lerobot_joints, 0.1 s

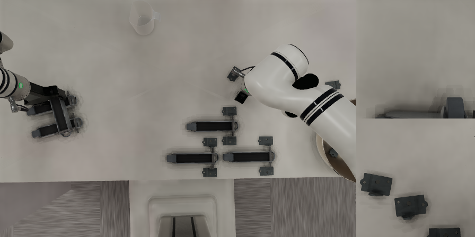R joints 65 106 -140 -38 -115 -67 -20, 397 -170 23, 7 -10 -99, -86 50 -11, 26. L joints -54 -86 148 21 77 68 171, 373 358 47, -7 -5 -100, 29 -96 3, 44. Camera 295 20 720, 3 0 -100, -2 -100 0
{"right_j1.pos": 65.2, "right_j2.pos": 106.5, "right_j3.pos": -139.9, "right_j4.pos": -37.8, "right_j5.pos": -114.6, "right_j6.pos": -66.8, "right_j7.pos": -19.9, "right_grip.pos": 41, "left_j1.pos": -54.2, "left_j2.pos": -85.5, "left_j3.pos": 148.1, "left_j4.pos": 21.0, "left_j5.pos": 76.7, "left_j6.pos": 67.6, "left_j7.pos": 171.2, "left_grip.pos": 70}

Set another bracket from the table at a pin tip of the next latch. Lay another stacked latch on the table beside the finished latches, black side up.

{"right_j1.pos": 65.3, "right_j2.pos": 106.5, "right_j3.pos": -139.9, "right_j4.pos": -38.0, "right_j5.pos": -114.6, "right_j6.pos": -66.8, "right_j7.pos": -20.1, "right_grip.pos": 13, "left_j1.pos": -55.1, "left_j2.pos": -88.2, "left_j3.pos": 147.5, "left_j4.pos": 15.5, "left_j5.pos": 76.0, "left_j6.pos": 68.0, "left_j7.pos": 174.4, "left_grip.pos": 0}
